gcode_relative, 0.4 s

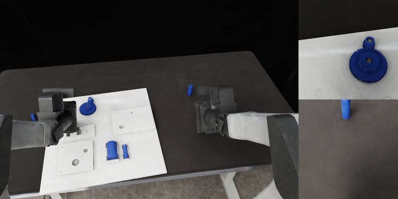R 349 -253 37, 71 0 -70, -1 -100 -1, 37. L 428 199 33, 80 -10 -60, -12 -99 0, 10. Camera -117 0 707, 68 -9 -73, -14 -99 -1

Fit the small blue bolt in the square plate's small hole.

T1 G91 G1 X0.0 Y-0.4 Z0.0 A0.0 B0.0 C0.0 S37.3
T2 G91 G1 X3.0 Y-0.6 Z-1.2 A0.1 B0.1 C0.0 S0.0
